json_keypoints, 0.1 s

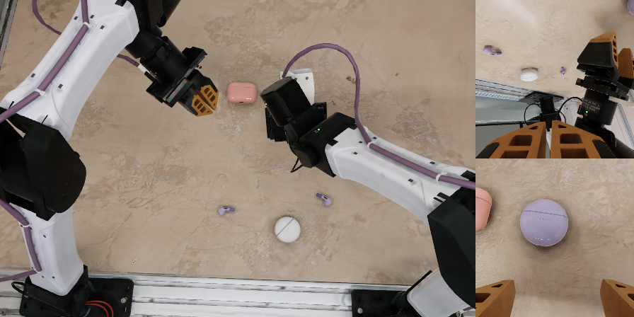R 363 -90 54, 61 -1 -80, 11 -99 9, 59. L 313 72 180, -32 -59 -74, 77 -62 15, 0. Camera 18 16 802, 31 0 -95, 4 -100 1
{"right": {"points": [290.4, -89.4, 149.1, 358.7, -51.0, 50.0, 367.5, -129.5, 57.4]}, "left": {"points": [352.2, 142.2, 268.8, 321.0, 65.4, 181.4, 305.6, 77.8, 178.4]}}

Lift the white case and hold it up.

{"right": {"points": [239.8, -128.9, 178.7, 282.3, -85.5, 70.0, 310.3, -145.2, 77.3]}, "left": {"points": [349.4, 143.4, 269.9, 315.2, 67.4, 183.0, 299.7, 79.8, 180.5]}}
